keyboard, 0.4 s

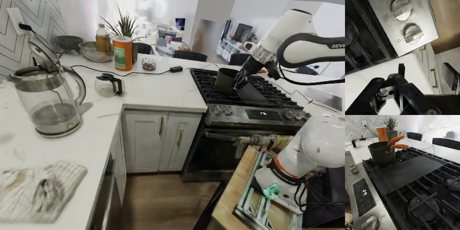R 361 289 642, -18 96 21, -32 15 -94, 58. Camera 467, 10 62 78, 99 -15 0

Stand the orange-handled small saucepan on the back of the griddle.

> d26 r22 w31 q4 j1 x1
